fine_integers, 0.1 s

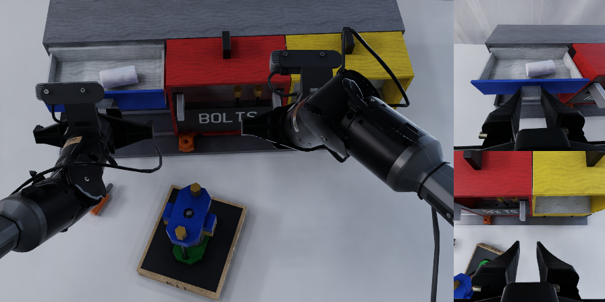R 351 -75 164, 42 7 -90, 6 -100 -5, 27. L 402 210 139, 87 5 -50, 6 -100 0, 30. Camera -9 17 755, 48 0 -88, 1 -100 0
35078,-7534,16448,-30075,-678,-6732,2680,40160,21047,13884,-26903,-739,-15630,3004

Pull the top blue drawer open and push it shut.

35057,-7513,16444,-30066,-666,-6713,2666,39846,21124,13984,-26868,-709,-15642,2441
